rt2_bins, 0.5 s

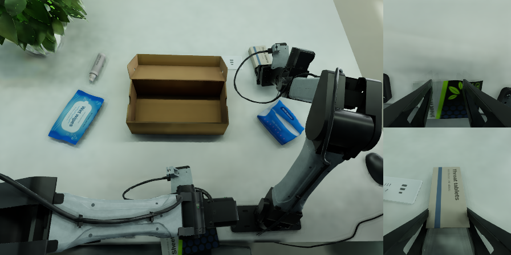R 501 -303 21, 76 11 -64, 13 -99 -1, 61. L 43 3 35, 19 2 -98, 15 -99 1, 56. Camera -1 14 699, 38 -6 -92, -3 -100 5

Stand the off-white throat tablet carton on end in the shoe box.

0 112 147 168 150 157 103 111 170 160 151 96 113 116 112
